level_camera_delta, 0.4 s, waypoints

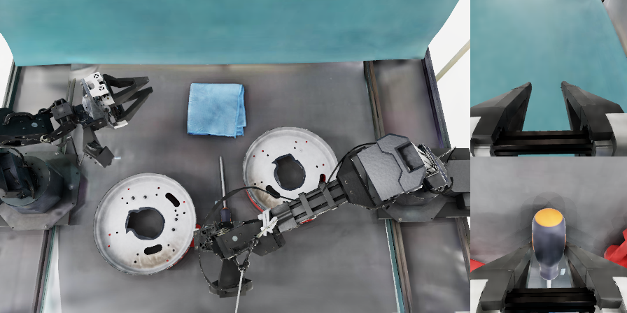R -12 936 143, -3 97 24, -100 0 -9, 30. L -180 689 406, 90 0 44, 0 100 0, 33. Camera 958, 1 94 34, 100 -1 0

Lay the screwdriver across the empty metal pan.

R500478501499498501470 L500500500500500500501
